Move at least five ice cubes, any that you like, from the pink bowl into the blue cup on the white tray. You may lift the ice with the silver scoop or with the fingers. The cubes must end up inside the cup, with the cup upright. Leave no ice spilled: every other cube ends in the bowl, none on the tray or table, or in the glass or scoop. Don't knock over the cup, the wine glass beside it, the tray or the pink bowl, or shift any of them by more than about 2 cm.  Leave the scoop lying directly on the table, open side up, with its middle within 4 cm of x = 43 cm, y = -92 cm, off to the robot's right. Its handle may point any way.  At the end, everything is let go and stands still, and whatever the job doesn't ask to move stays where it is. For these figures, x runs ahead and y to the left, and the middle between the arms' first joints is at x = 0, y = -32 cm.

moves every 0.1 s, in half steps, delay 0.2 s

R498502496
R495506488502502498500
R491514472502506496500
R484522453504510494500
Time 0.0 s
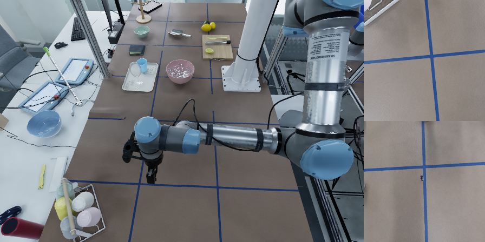C555 R500700735490599492508508599088 L473700325497600499512501599087

R477532431506514494500
R472542411506518492500
R471552391508522492500
R470560371508524492500
R473566353510528492500
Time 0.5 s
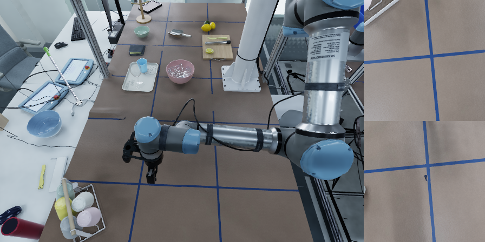C555 R497705726494600495515505599088 L473700325497600499512501599087

R479572339508530492500
R486576326508532494500
R494580316506532496500
R503582310506532496500
R513582305504532498500
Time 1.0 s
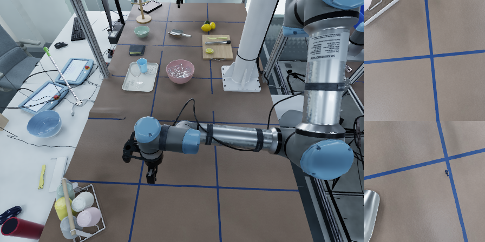C555 R494716703498600501530500595088 L473700325497600499512501599087

R523578305502532498500
R533574308500532500500
R540568318498530500500
R544560330496528500500
R545552348496526500500
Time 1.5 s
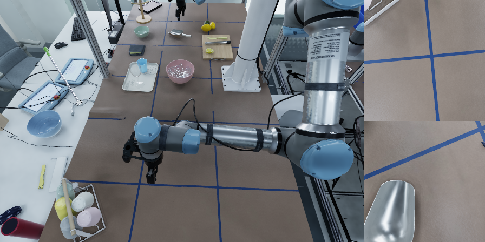C555 R497728675500600502545498589088 L473700325497600499512501599087

R542544368496522500500
R537534394496518500500
R529524423496514500500
R520514449498508500500
R511508469
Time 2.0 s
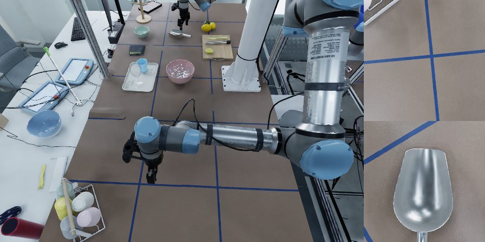C555 R503735655500600501556499583088 L473700325497600499512501599087

R505502482
R502500490
R500500494
R500498496
hold
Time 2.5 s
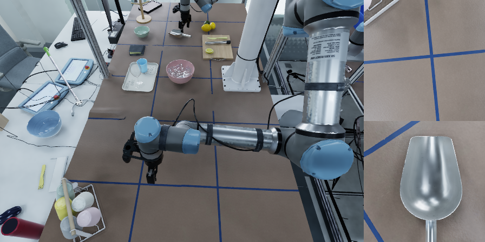C555 R504736651500600500557500582088 L473700325497600499512501599087

hold
hold
hold
hold
R500508500500500500460
R500516500500500500460
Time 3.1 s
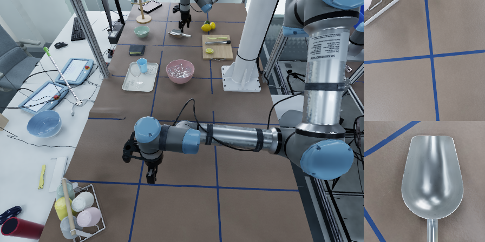C555 R504736651500600500557500582088 L473700325497600499512501599087

R500524498500500500460
R500528498
R500530498500498500464
R500532498500498500479
R500534500500498500491
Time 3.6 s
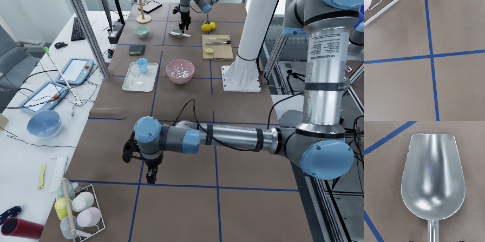C555 R504739650500600500557500582047 L473700325497600499512501599087

R500538500500500500490
R500540502
R500540502
R500538502
R500536500
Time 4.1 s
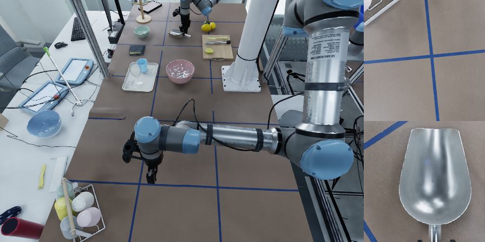C555 R504744650500600500557500582038 L473700325497600499512501599087

R500530500
R500524500
R500518500
R500512502
R500508502500500500462
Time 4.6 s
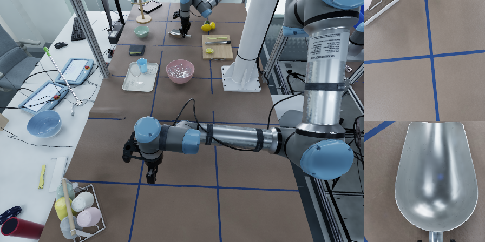C555 R504748650500600500557500582038 L473700325497600499512501599087

R500506502500500500462
R500504502500500500462
hold
R500502500500500500475
R500500500500500500482
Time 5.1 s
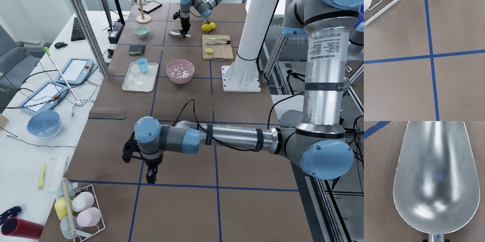C555 R504749650500600500557500582018 L473700325497600499512501599087

R500500500500500500482
R500500500500500500482
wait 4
R500496500
R500492500
R500480500
R500470500
R500460502
R500454502
R500454502
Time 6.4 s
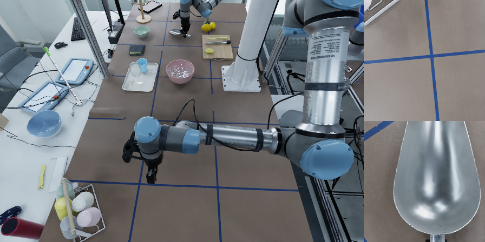C555 R504747650500600500557500582018 L473700325497600499512501599087

R500464502
R500476502
R500486502
R500492502
R500496500
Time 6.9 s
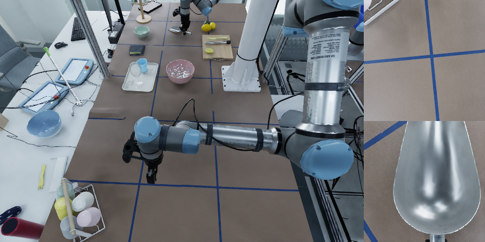C555 R504742650500600500557500582018 L473700325497600499512501599087

hold
hold
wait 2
R522504541
R563504617
R587502654
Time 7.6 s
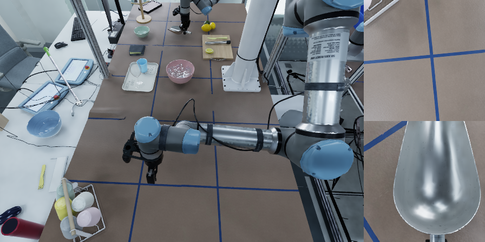C555 R504741651500600500557500582018 L473700325497600499512501599087

R576498637
R556496596
R532496553
R515498525
R507498512
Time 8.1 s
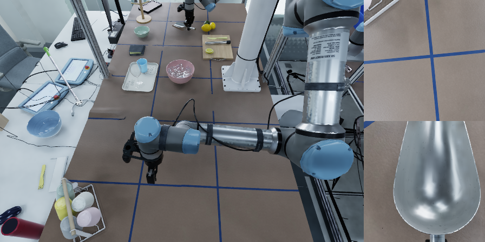C555 R514741668500600500557500582018 L473700325497600499512501599087

R502500504
R502500502
hold
R500506498
R498512498
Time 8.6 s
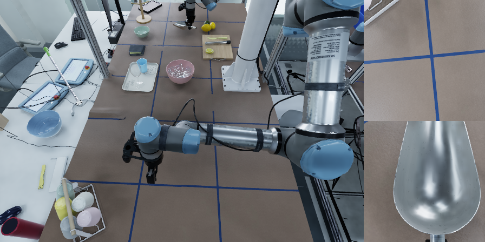C555 R515741670500600500557500582018 L473700325497600499512501599087

R498518498
R498524498
R498526498
R498528498
R500528498
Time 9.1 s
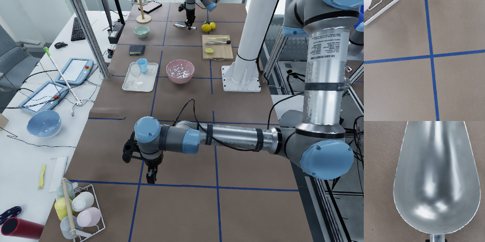C555 R515743670500600500557500582018 L473700325497600499512501599087

R500528498
R500526496
R498522496
R498518496
R498514498
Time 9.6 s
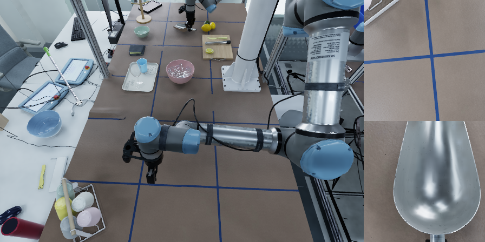C555 R515747670500600500557500582018 L473700325497600499512501599087

R498510498500500500516
R498508498500500500516
R498506498500500500516
R498504498500500500516
R500502496500500500511
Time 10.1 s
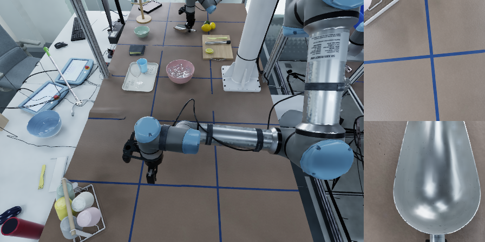C555 R515748670500600500557500582023 L473700325497600499512501599087

R500502498
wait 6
R500492500
R500486500
R500474500
R500464500
R500456502
R500462502
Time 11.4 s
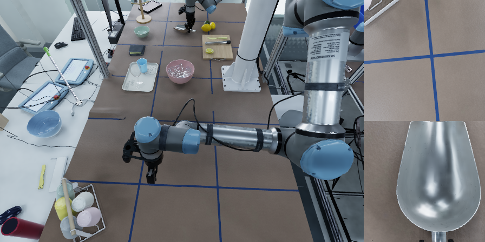C555 R515747670500600500557500582034 L473700325497600499512501599087

R500460502
R502458502
R502456502
R502462502
R502460502
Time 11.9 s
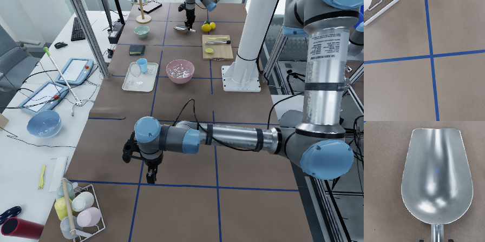C555 R515740670500600500557500582034 L473700325497600499512501599087

R500458502
R500454502
R500460502
R502470502
R502482502
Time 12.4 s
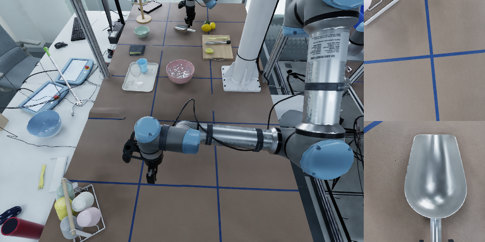C555 R515735670500600500557500582034 L473700325497600499512501599087

R502490502
R502494502
hold
hold
hold
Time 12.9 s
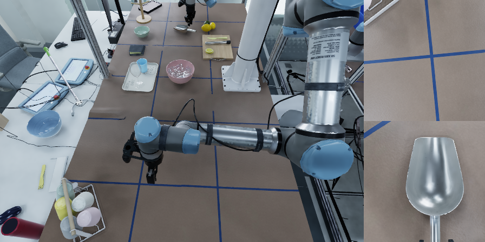C555 R515733670500600500557500582034 L473700325497600499512501599087

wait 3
R493502488500496500500
R476506457500488498500
R454510408502474498500
R431512347502458498500
R414510286502442500500
R409502224502426500500
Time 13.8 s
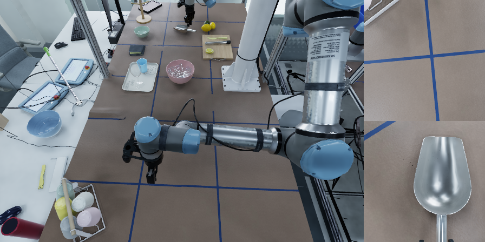C555 R512733663500600500551500586034 L473700325497600499512501599087

R430500271502440500500
R440488232502432500500
R461488302500450500500
R469474255500440498500
R483454214500430498500
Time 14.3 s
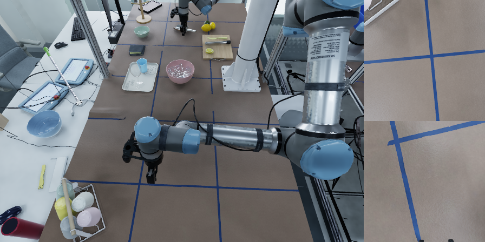C555 R500733627500600501521499598034 L473700325497600499512501599087

R491460262500442498500
R506440231500434500500
R509452303500452500500
R524436281500446500500
R536422270498442500500
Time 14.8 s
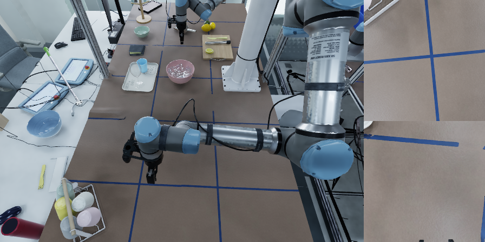C555 R498727590500600501489499599034 L473700325497600499512501599087

R545412264498440500500
R540428316498452500500
R539432342498458500500
R533448386498470500500
R523464423500480500500
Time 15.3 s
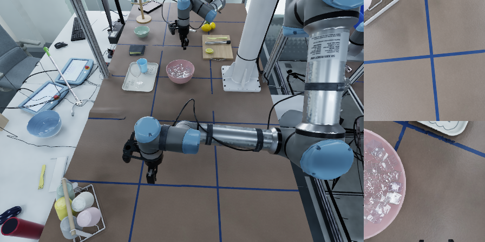C555 R503716559500600500462500593034 L473700325497600499512501599087

R516478451500488500500
R509488474500494500500
R505494486
R504498492
R502500494
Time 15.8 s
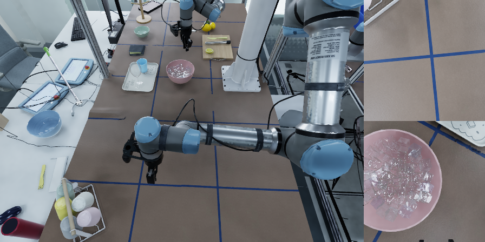C555 R506711550500600500455500589034 L473700325497600499512501599087

R502500496
hold
hold
hold
hold
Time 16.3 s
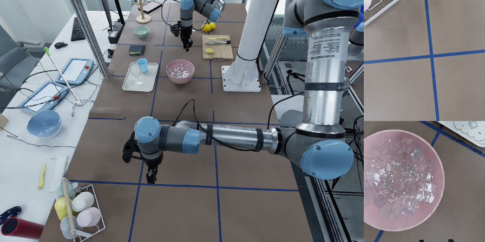C555 R506711549500600500455500590034 L473700325497600499512501599087

R500502498
R500504490500510500500
R501506476500520500500
R502510458498534498500
R503514440498548498500
R505518424498560498500
R506520412498568498500
R510522401498576498500
R511522395498580498500
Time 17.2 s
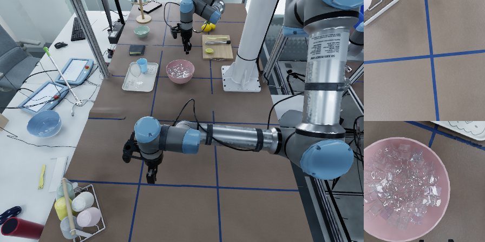C555 R507713542501600500476501597034 L473700325497600499512501599087

R515520393498584496500
R517518393498584496500
R517516397498580496500
R518514405498574496500
R516512417498566498500
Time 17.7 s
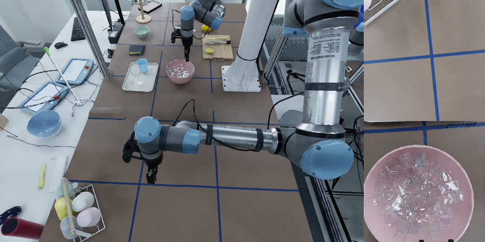C555 R509717526502600498518501598034 L473700325497600499512501599087

R515508431498554498500
R510506450498540498500
R506504466498526498500
R503502480500514500500
R502500490500508500500
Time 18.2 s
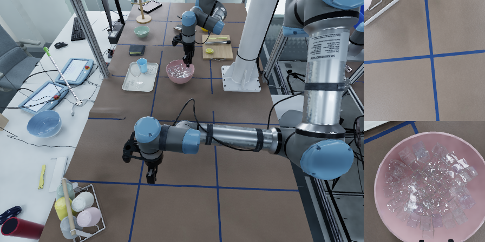C555 R511718516502600497546502589034 L473700325497600499512501599087

R502500494
hold
hold
hold
hold
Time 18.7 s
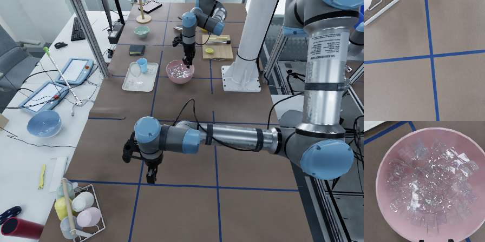C555 R511718514502600497549502587034 L473700325497600499512501599087

hold
R500508502498500500500
R500518502494498500500
R500528502492498500500
R502538504492498500500
R502542504492500500500
R502542504494500502500
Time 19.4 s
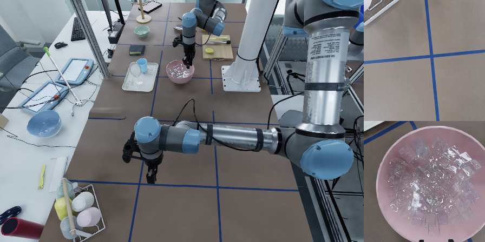C555 R511720514502600494548504587034 L473700325497600499512501599087

R502544502
R502544502
R500542500
R500542500
R500540500
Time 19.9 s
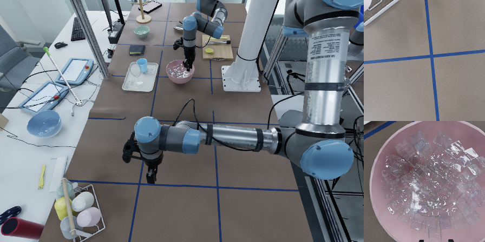C555 R511726514501600492548507587034 L473700325497600499512501599087

R500538500
R500536500
R500534500
R500530500
R500528500
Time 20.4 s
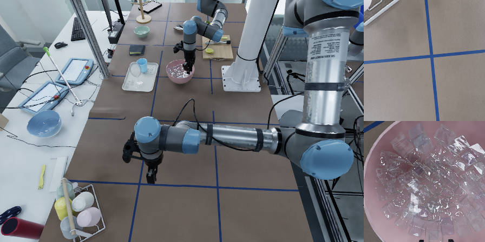C555 R511732513501600492548507587034 L473700325497600499512501599087

R500524500
R500520502
R500516502
R502512502
R500508502498500500466
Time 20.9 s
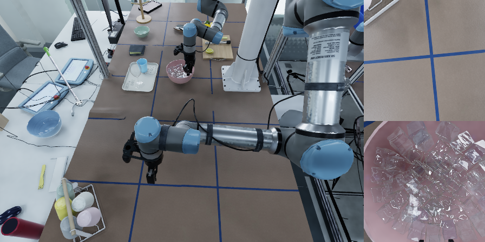C555 R511735513501600492548507587034 L473700325497600499512501599087

R500506502498500500466
R500504504498500500466
R500504504
R500502504500500500478
R500502504500500498478
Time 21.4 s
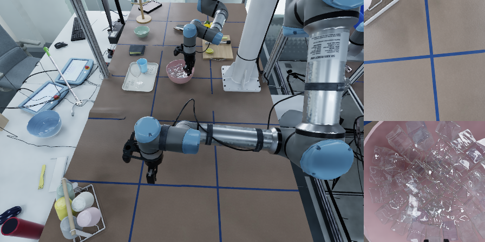C555 R511736513501600491548508587022 L473700325497600499512501599087

R500502504500500498478
hold
hold
hold
hold
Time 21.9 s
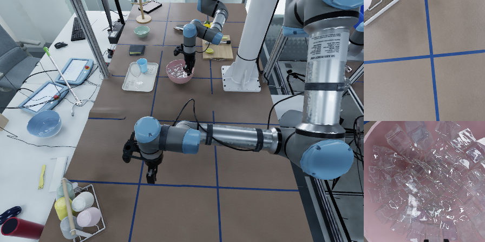C555 R512736513502600490548508587022 L473700325497600499512501599087

R498498502
R498494502
R496486502
R494478504
R492466504
R490458502
